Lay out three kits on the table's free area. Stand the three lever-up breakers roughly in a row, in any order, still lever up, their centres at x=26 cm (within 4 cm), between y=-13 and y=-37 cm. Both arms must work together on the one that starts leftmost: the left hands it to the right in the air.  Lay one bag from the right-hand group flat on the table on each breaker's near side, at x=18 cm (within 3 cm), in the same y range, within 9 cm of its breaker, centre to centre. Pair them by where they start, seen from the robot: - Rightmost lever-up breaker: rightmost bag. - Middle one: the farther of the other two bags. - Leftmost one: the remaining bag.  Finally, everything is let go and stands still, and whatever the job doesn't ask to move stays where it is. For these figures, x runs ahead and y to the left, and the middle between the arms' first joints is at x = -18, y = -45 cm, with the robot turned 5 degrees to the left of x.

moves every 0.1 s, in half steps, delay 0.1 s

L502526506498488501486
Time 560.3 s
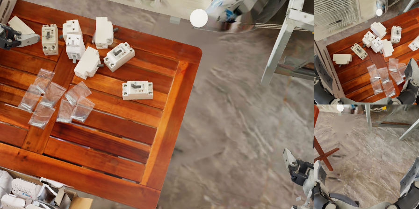C570 R582724305513558580599499484126e556720185 L426715376552557563577500436126e388687257

L503550514497474503486
L510570511496470501474
L513572513496468501481
L511552507496480501489
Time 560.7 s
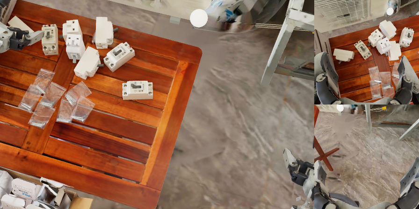C570 R582724305513558580599499484126e556720185 L425726380536559572589501455097e392692256

L513550506496480499481
L503562516496468501483
L513550508496480499489
L513544506496482499481
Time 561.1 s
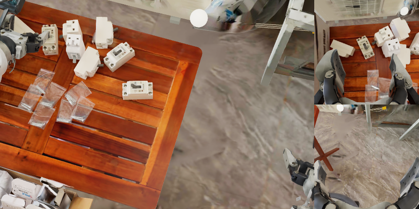C570 R582724305513558580599499484126e556720185 L427737381524562575595500470079e399696256

L501542515498476501482
L511548509496480499489
L508530506498488501500
L506522506500490500484
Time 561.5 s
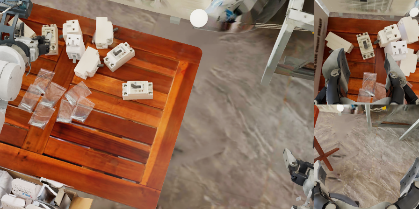C570 R582724305513558580599499484126e556720185 L427744384513563577599500484061e405699258

L503524508498488501484
L506524504497490499490
L506516504499492498500
L501514504498492501500
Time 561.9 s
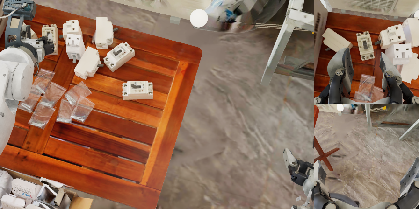C570 R582724305513558580599499484126e556720185 L427749385507564577600500491046e409699259

L504514505498494501500
L504514505500494500500
L503516503500494500500
L503510501
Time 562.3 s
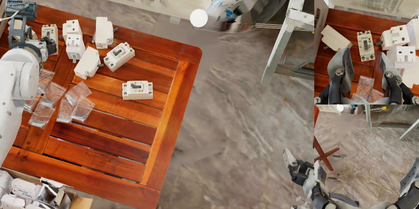C570 R582724305513558580599499484126e556720185 L427752385503564576600500496046e411700260

hold
hold
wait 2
L501528510
L503556520
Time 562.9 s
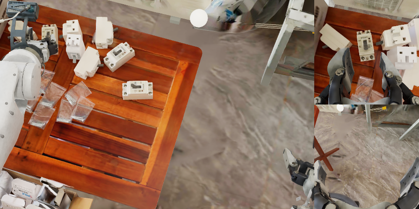C570 R582724305513558580599499484126e556720185 L427753387503564577600500496046e413699261

L503548509
L502542506
L501548510
L501548502
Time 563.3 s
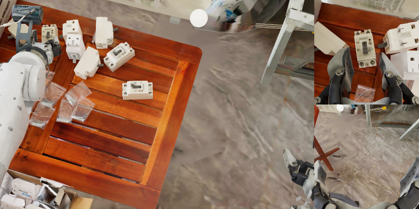C570 R582724305513558580599499484126e556720185 L428763389503564577600500496046e417698265

L499532498
L502512499500498500460
L502504499500498500460
L502500499500500500464
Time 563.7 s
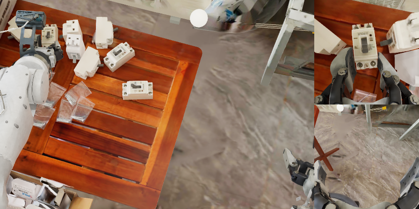C570 R582724305513558580599499484126e556720185 L427767389502564577600500497036e419697268

L502502499498500501464
L502502499498500501464
L502488499
L501476497
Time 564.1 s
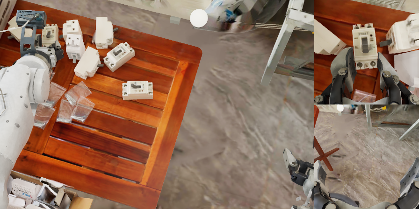C570 R582724305513558580599499484126e556720185 L428767389502565576600500497036e418697267

L498440501
L496414501
L497436505
L499476503
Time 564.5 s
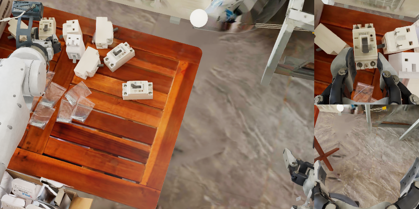C570 R582724305513558580599499484126e556720185 L428754390502564577600501497036e415698265

L496504495
hold
hold
hold
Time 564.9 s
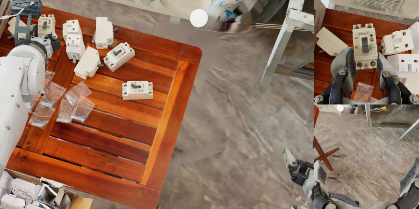C570 R582724305513558580599499484126e557720185 L428755389502565576600500497036e414698264

R482506504502490499495 L504470492500504500490
R466510505502480499495 L510442486500510500490
R471514501500482500500 L510442492504508499490
R465514503502480499494 L524462477502518499490
R453518505503472501494 L540474455500530500490
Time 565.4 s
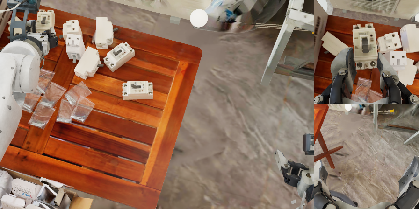C570 R575726306502556583600499498120e558720183 L431745386509565576599500489036e409699261

R465516503500480500500 L526482464501524502490
R466516505502480499493 L529496461500524500490
R448516507504470501494 L540504451500532500490
R467516503500480500500 L527506466500522500490
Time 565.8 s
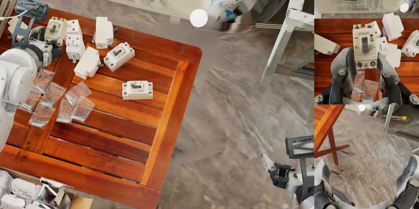C570 R566728307486554583598500517112e561719182 L439743377524565572595500468036e404699255

R467516503500480500493 L528504465500522500490
R449516506504470501493 L543504452500532500490
R468514504503480501495 L528506465501522502490
R468514504501480502493 L528506465501522502490
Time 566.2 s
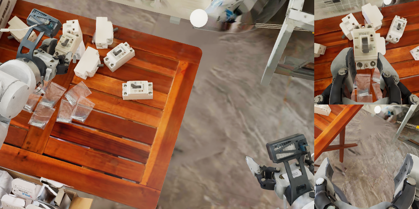C570 R558731308473553581595500532105e564718183 L444744370536565567588500453036e399699251

R452514508503470501494 L543504452500534500490
R468512506502480499500 L530506465500524500490
R468514506502482499493 L528506463500522500490
R449516506503472501493 L542506450500532500490
